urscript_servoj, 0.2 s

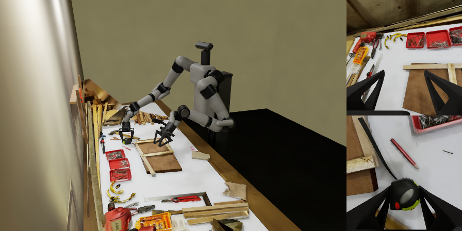R joints -23 28 -33 -80 -17 28 -60, 554 -137 21, 9 39 -92, 96 -27 -1, 58. L joints 23 33 15 -149 33 71 19, 464 290 180, 73 18 -66, 2 -97 -25, 89. Torso joints 665. Base. Camera 865 1536 821, -35 -87 -34, -93 37 0
servoj([-0.3996, 0.4925, -0.5792, -1.3979, -0.2993, 0.4845, -1.0430]) # right
rq_move(91) # right
servoj([0.4097, 0.5838, 0.2597, -2.6037, 0.5797, 1.2407, 0.3390]) # left
rq_move(2) # left
set_torso([0.665])
set_base([0.000, 0.000, 0.0000])

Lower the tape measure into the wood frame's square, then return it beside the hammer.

servoj([-0.3984, 0.4929, -0.5763, -1.4024, -0.2984, 0.4873, -1.0376]) # right
rq_move(129) # right
set_base([0.000, 0.000, -0.0003])
